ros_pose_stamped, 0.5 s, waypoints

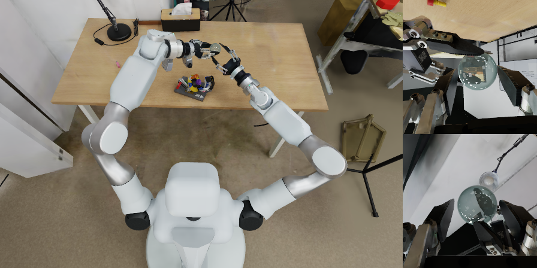R 638 -88 229, 70 66 26, -41 67 -62, 59. L 638 -80 234, 47 -79 -39, 85 53 -3, 50. Camera -131 -18 877, 48 -1 -88, 0 -100 1
right_pose: {position: {x: 0.6383, y: -0.0877, z: 0.2290}, orientation: {x: -0.404, y: 0.454, z: 0.026, w: 0.794}}
right_gripper: {position: 0.0589}
left_pose: {position: {x: 0.6379, y: -0.0800, z: 0.2335}, orientation: {x: 0.400, y: 0.733, z: -0.278, w: 0.475}}
left_gripper: {position: 0.0497}

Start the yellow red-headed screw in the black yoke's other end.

right_pose: {position: {x: 0.6118, y: -0.1185, z: 0.2139}, orientation: {x: -0.373, y: 0.480, z: 0.066, w: 0.791}}
right_gripper: {position: 0.0590}
left_pose: {position: {x: 0.6374, y: -0.0803, z: 0.2333}, orientation: {x: 0.400, y: 0.732, z: -0.279, w: 0.475}}
left_gripper: {position: 0.0368}
